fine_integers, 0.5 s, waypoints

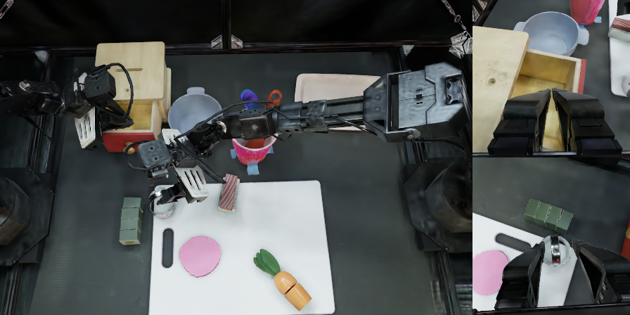R 26 145 81, -28 66 -70, 92 40 1, 38. L 181 212 90, 15 -69 -70, -98 -19 -2, 0. Camera -279 8 909, 41 -2 -91, -3 -100 1
2602,14506,8149,-13253,-20294,-5645,3771,18122,21183,8978,19455,-16168,8324,0

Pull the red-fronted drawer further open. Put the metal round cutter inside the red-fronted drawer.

1944,14652,7233,-13196,-20385,-5438,0,14678,21341,8524,19471,-16249,8042,0
